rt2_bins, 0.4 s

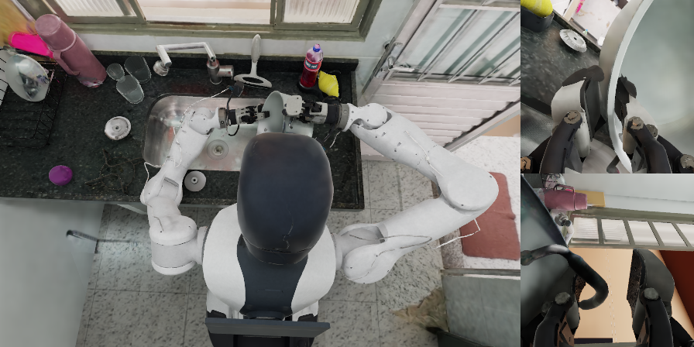R 392 -37 331, 4 100 9, -12 -8 99, 39. L 494 19 119, 13 -99 9, -75 -4 65, 9. Camera -34 24 1074, 29 1 -96, 4 -100 0

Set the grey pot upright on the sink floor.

0 128 128 127 129 128 128 195 129 129 128 128 128 128 255
